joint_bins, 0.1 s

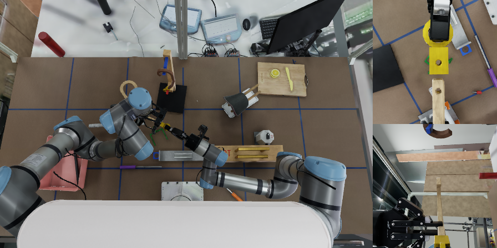R joints 16 -55 95 9 69 98, 382 63 408, 50 86 14, 7 12 -99, 7. L joints -48 -148 -121 -32 -114 64, 434 171 430, 6 13 -99, -90 44 0, 14. Camera 146 -32 1460, 23 0 -97, -1 -100 0

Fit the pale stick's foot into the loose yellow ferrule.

128 128 128 128 128 128 0 129 127 128 128 129 127 0
